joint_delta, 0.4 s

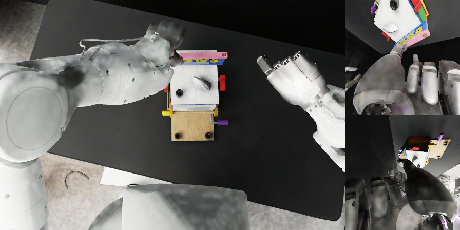R joints 143 -45 -64 104 -115 -29 -7, 520 -132 340, 59 20 -78, -50 -67 -55, 26, tips -45 -78 197, -43 -111 197, -24 -78 96, -5 -82 91, 16 -87 80. L joints 133 -12 -66 93 -23 -23 -20, 538 100 255, 8 -14 -99, 96 28 4, 33, tips -46 74 197, -45 115 197, -25 77 99, -5 79 94, 14 83 85. Camera 245 48 1012, 15 4 -99, 24 -97 0

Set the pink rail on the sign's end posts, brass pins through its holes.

R500500500500500500500502t500500500i500500500r500500500 L533477469539499490523503t500500500i500500500
